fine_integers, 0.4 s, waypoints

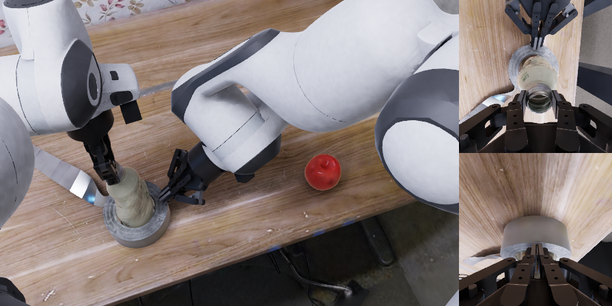R 446 44 71, 1 70 -71, -100 1 -1, 2. L 467 128 201, -19 0 -98, -98 0 19, 33. Camera 53 57 891, 47 -17 -87, -34 -94 0
44569,4438,7131,-17586,17632,7133,157,46735,12783,20070,21225,-21194,-1960,3320

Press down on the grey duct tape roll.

44383,4334,6332,-17626,17676,7208,6,46908,13029,18208,21157,-21308,-1803,0
